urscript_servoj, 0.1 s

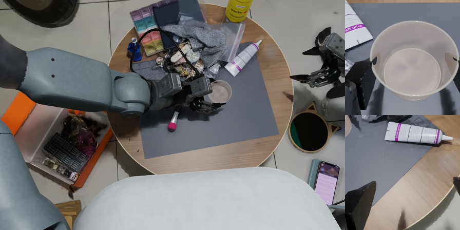R joints -150 11 108 113 46 -29 -50, 377 -336 153, 33 47 -82, 82 -57 0, 76. L joints 148 66 -70 -110 -79 -12 -8, 344 -142 56, 12 -82 -57, -99 -15 0, 64. Camera 103 15 915, 21 -2 -98, -8 -100 0
servoj([-2.6225, 0.1846, 1.8765, 1.9691, 0.8003, -0.5093, -0.8687]) # right
rq_move(65) # right
servoj([2.5861, 1.1556, -1.2143, -1.9204, -1.3791, -0.2138, -0.1314]) # left
rq_move(95) # left

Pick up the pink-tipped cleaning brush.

rq_move(67) # right
servoj([2.5582, 1.1206, -1.1966, -1.9621, -1.3655, -0.2116, -0.1326]) # left
rq_move(102) # left
